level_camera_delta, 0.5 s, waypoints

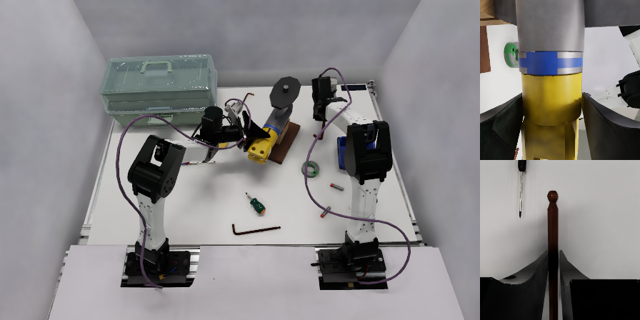R 316 889 711, 33 71 63, 94 -21 -26, 11. L 64 795 540, 96 16 22, 18 -98 -9, 62. Camera 946, -2 87 50, 100 2 0

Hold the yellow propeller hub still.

R501530486492499497489 L499499501500500500495
